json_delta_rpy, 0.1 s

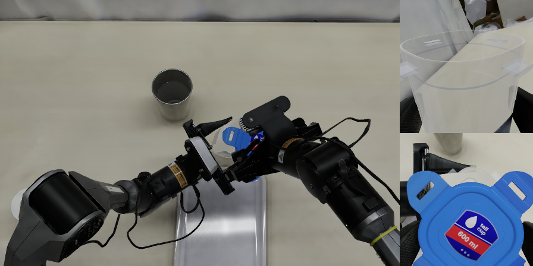R 298 -116 242, 44 29 -85, 53 -85 -2, 88. L 346 -82 141, 59 -80 -7, -78 -55 -31, 76. Camera 16 -19 994, 37 1 -93, 3 -100 0

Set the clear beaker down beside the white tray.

{"right": {"position": {"x": 1.8, "y": 1.3, "z": -2.1}, "grip": 0.60}, "left": {"grip": 0.50}}
